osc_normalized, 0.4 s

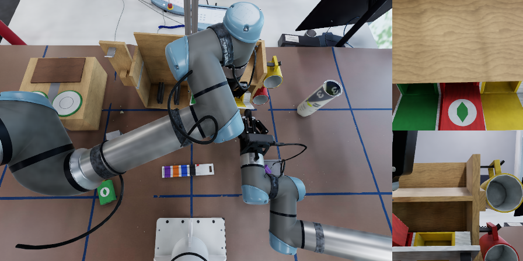R 491 -224 177, 98 -8 -16, -8 -100 -1, 13. L 518 -111 251, 4 0 -100, -9 -100 0, 53. Camera 196 -10 811, 34 -2 -94, -2 -100 2

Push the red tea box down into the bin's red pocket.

[0.000, 0.000, 0.000, 0.000, 0.000, 0.000, 1.00, 0.006, 0.002, -0.015, 0.013, -0.001, 0.014, -0.19]
